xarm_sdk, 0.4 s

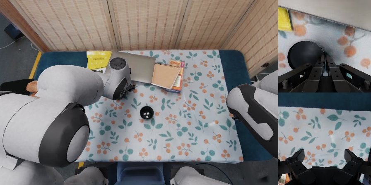R 335 -436 202, 0 1 -100, -100 -5 0, 85. L 488 84 27, 0 0 -100, 4 -100 0, 4. Camera 144 -13 896, 36 1 -93, 0 -100 -2
right.set_servo_cartesian([334.7, -435.8, 201.9, -179.8, 0.4, -87.2])
right.set_gripper_position(845)
left.set_servo_cartesian([487.9, 84.3, 26.7, -179.9, 0.1, 2.5])
left.set_gripper_position(37)

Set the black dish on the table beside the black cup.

right.set_gripper_position(850)
left.set_servo_cartesian([481.2, 71.1, 82.0, -179.9, 0.2, 2.4])
left.set_gripper_position(3)
